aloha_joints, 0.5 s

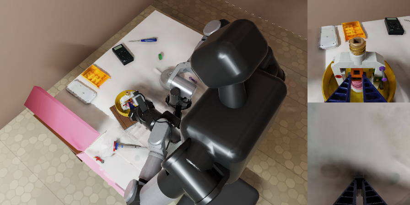R joints -67 -47 89 -118 -52 80 -115, 259 -148 15, 4 -8 -100, 87 50 0, 11. L joints -23 29 -61 -118 -37 67 19, 416 18 137, 91 -21 -35, -23 -97 0, 19. Camera -42 415 1153, 32 -39 -86, -78 -62 -1
[-0.400, 0.503, -1.058, -2.062, -0.645, 1.169, 0.340, 0.18, -1.177, -0.816, 1.551, -2.062, -0.916, 1.396, -2.010, 0.11]

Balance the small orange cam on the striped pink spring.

[-0.429, 0.492, -1.043, -2.027, -0.619, 1.152, 0.342, 0.00, -1.177, -0.816, 1.551, -2.062, -0.916, 1.396, -2.010, 0.00]
